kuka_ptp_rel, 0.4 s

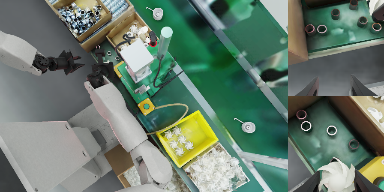R joints -50 -13 95 99 -83 -40 -50, 398 247 79, 39 42 -82, 81 -58 9, 43. L joints -8 90 -58 -129 72 -10 -35, 296 345 70, 67 -12 -74, -18 -98 0, 41. Camera 397 -85 1117, 6 9 -99, 82 -58 -1

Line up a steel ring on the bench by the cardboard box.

R: PTP_REL {A1 -0.07, A2 1.62, A3 0.40, A4 -3.08, A5 0.94, A6 0.60, A7 1.72}
R: GRIP(0.0)
L: GRIP(41.2)
